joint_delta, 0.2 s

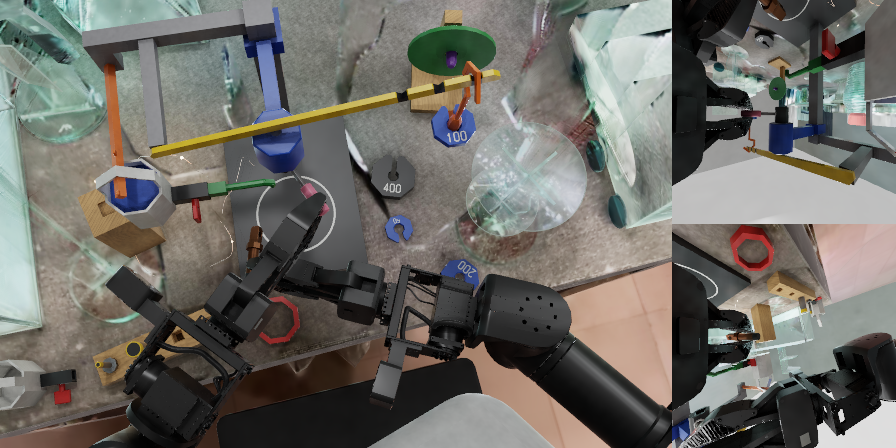R joints 4 -27 31 -105 63 -30 1, 356 85 142, 46 89 -3, 19 -6 98, 14. L joints 13 42 -24 -136 118 3 8, 384 -6 277, 67 -74 0, -1 0 100, 12. Camera 200 16 977, 22 -5 -97, -23 -97 0

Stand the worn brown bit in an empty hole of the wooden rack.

R489536515548310484621486 L500500500500500500500488
